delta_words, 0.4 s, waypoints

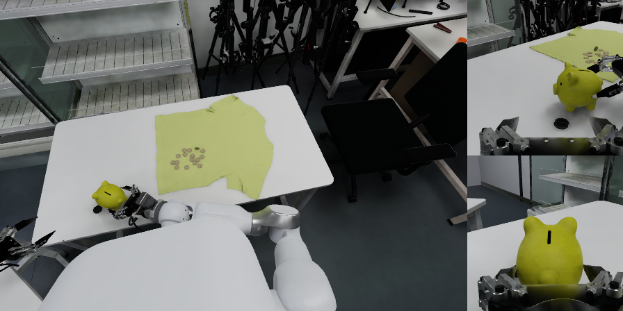R -454 853 319, -88 34 32, 35 1 94, 87. L -624 781 201, 46 43 78, 86 0 -51, 88. Camera 913, 0 86 51, 100 1 0

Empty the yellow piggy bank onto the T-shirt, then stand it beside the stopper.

R down 6 near 2 tipaway 0 close 39 L up 1 away 1 cw 1
